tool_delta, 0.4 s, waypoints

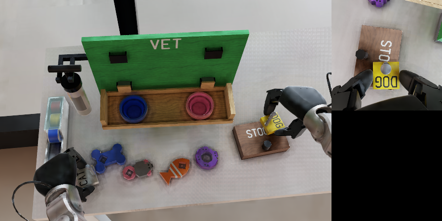R 247 725 322, -35 93 -12, -34 0 94, 39, tips -13 59 129, -14 107 127, -47 42 59. L -177 752 202, 34 93 14, -37 0 93, 40, tips 8 60 125, 9 108 133, 45 42 55. Camera 776, 0 90 44, 100 0 0

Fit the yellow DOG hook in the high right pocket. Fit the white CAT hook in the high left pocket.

R562515449487469464483i500500500m500500500 L455521443483522546482
